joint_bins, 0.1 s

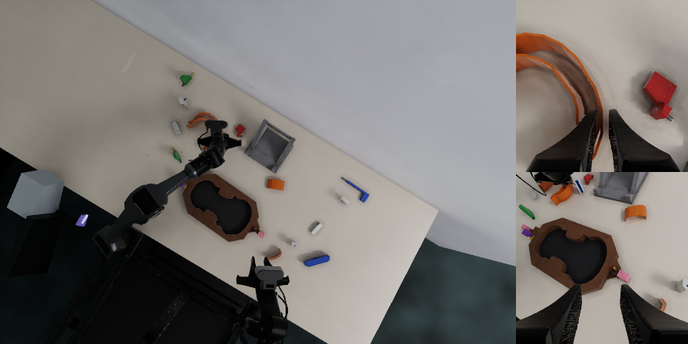R joints 7 55 -47 28 55 -23, 225 -184 240, 48 46 -75, 41 -87 -27, 36. L joints -23 139 -111 27 50 -64, 542 171 44, 45 23 -86, 46 -89 0, 14. Camera 399 -84 1314, 7 5 -100, 50 -86 -1

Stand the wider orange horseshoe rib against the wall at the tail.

128 128 128 128 128 128 95 128 129 126 127 130 130 0
